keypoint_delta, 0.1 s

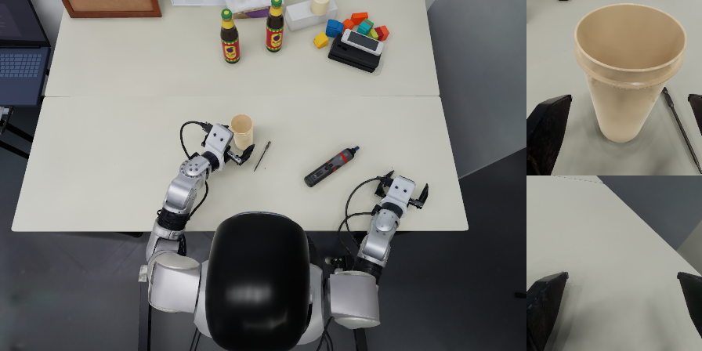R 390 771 218, 58 24 78, 81 -31 -51, 82. L -57 730 321, 58 39 72, 79 -2 -62, 82. Camera 808, 1 96 29, 100 -1 0

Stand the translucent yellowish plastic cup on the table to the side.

L506502508498502502497499501
